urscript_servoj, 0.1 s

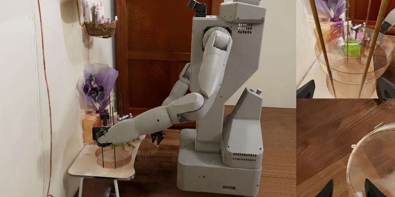R joints -21 -42 80 60 -28 -9 14, 380 -269 101, 21 32 -92, 87 -50 3, 44. L joints 20 58 -31 -62 48 -19 81, 560 435 539, 20 -94 -29, -98 -21 0, 89. Camera 145 1791 1233, 13 -93 -34, -99 -14 0
servoj([-0.3690, -0.7344, 1.3999, 1.0536, -0.4946, -0.1554, 0.2389]) # right
rq_move(132) # right
servoj([0.3425, 1.0062, -0.5422, -1.0753, 0.8359, -0.3274, 1.4192]) # left
rq_move(3) # left

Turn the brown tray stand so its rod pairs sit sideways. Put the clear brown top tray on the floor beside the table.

halt
